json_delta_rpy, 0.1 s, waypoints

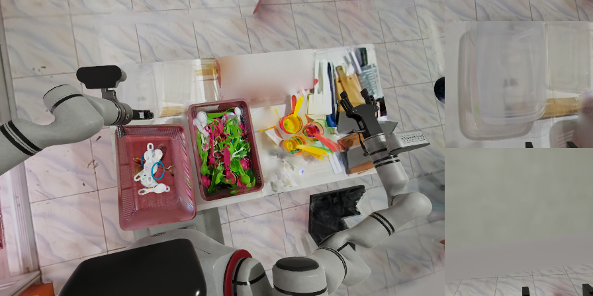R 344 -618 298, 96 -2 -29, -2 -100 1, 63. L 405 14 143, 15 -20 -97, -13 -98 18, 41. Camera 232 -88 866, 4 -18 -98, -18 -97 17

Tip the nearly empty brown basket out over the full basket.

{"right": {"position": {"x": 0.9, "y": 0.5, "z": -0.5}, "rotation": {"roll": 0.0, "pitch": 0.1, "yaw": 0.1}}, "left": {"position": {"x": -34.4, "y": 44.7, "z": 14.9}, "rotation": {"roll": -4.6, "pitch": 10.9, "yaw": -3.2}, "grip": 0.67}}
